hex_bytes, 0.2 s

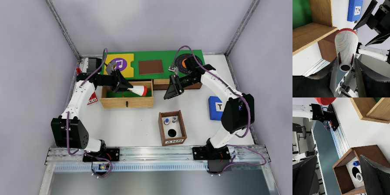R 93 740 430, -90 41 -16, 30 84 46, 78. L -103 705 465, 83 48 27, 49 -87 5, 30. Camera 956, -2 87 50, 100 2 0

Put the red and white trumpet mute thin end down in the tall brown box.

7FB8107F68858C092925879784B8C564784978AFF1
